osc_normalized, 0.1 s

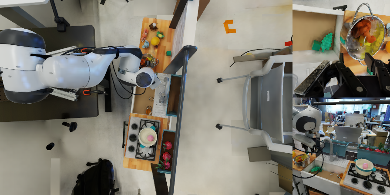R 679 25 114, 8 32 -94, 4 95 32, 44. Camera 660 -190 1092, 0 4 -100, 100 -2 0

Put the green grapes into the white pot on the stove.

[-0.013, -0.075, -0.055, 0.033, 0.036, -0.087, -0.04]
